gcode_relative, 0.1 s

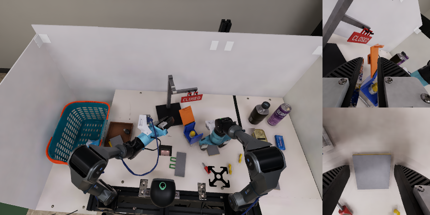R 271 -214 14, 0 0 -100, 25 -97 0, 76. L 332 24 170, 73 -67 -8, -46 -58 67, 22. Camera -142 44 952, 57 2 -82, 6 -100 1

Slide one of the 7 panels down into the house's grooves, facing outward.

T1 G91 G1 X0.0 Y0.0 Z0.0 A0.0 B0.0 C0.0 S75.7
T2 G91 G1 X0.0 Y0.0 Z0.0 A0.0 B0.0 C0.0 S21.3
